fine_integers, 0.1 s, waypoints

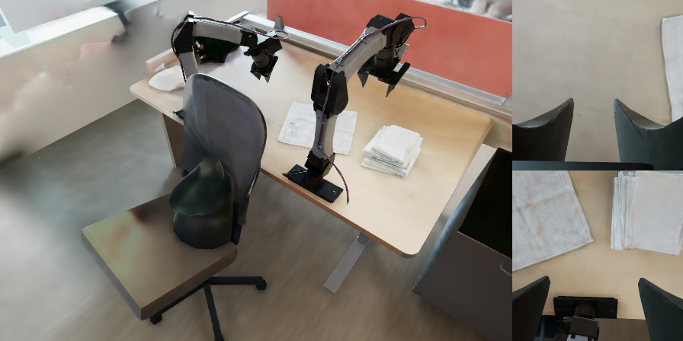R 277 -352 305, 44 2 -90, -1 -100 -3, 87. L 270 141 161, 60 14 -79, 16 -99 -5, 40. Camera -783 -674 965, 53 44 -73, 63 -78 -1
27661,-35194,30503,-30353,317,-7108,8700,26970,14052,16088,-28703,-2060,-9763,3984

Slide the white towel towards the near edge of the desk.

27662,-35194,30504,-30353,318,-7109,8700,27377,8188,11579,-27263,-4552,-11273,3970
